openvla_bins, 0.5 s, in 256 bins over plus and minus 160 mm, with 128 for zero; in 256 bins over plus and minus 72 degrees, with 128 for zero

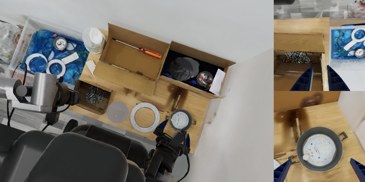R 170 165 1134, 39 -52 76, 82 57 -3, 101. L -269 16 1081, 5 4 100, -94 -33 6, 23. Camera 1199, 1 -7 -100

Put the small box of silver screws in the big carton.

128 128 128 128 128 128 255 127 131 146 128 128 128 55
